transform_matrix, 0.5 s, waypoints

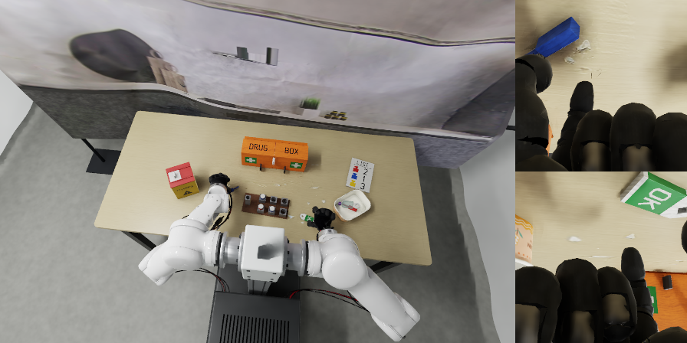R 282 -224 51, 20 46 -87, -93 37 -2, 39, tips -47 -139 187, -29 -185 189, -25 -129 97, -21 -133 86, 2 -125 79. L 393 199 58, 13 -38 -92, 80 59 -13, 27, tips -36 131 200, -15 162 194, -20 121 109, -9 124 99, -1 122 84. Camera -181 10 1372, 46 3 -89, 10 -100 1
right matrix: -0.313 -0.929 0.196 0.282 -0.810 0.369 0.457 -0.224 -0.497 -0.016 -0.868 0.051; gripper: 0.039; thumb: -0.047 -0.139 0.187; index: -0.029 -0.185 0.189; middle: -0.025 -0.129 0.097; ring: -0.021 -0.133 0.086; little: 0.002 -0.125 0.079
left matrix: -0.590 0.797 0.129 0.393 0.714 0.589 -0.378 0.199 -0.377 -0.131 -0.917 0.058; gripper: 0.027; thumb: -0.036 0.131 0.200; index: -0.015 0.162 0.194; middle: -0.020 0.121 0.109; ring: -0.009 0.124 0.099; little: -0.001 0.122 0.084

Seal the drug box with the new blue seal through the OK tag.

right matrix: -0.294 -0.938 0.183 0.290 -0.816 0.347 0.462 -0.214 -0.497 -0.014 -0.868 0.009; gripper: 0.042; thumb: -0.047 -0.139 0.186
left matrix: -0.590 0.799 0.119 0.394 0.717 0.586 -0.378 0.189 -0.372 -0.138 -0.918 0.012; gripper: 0.030
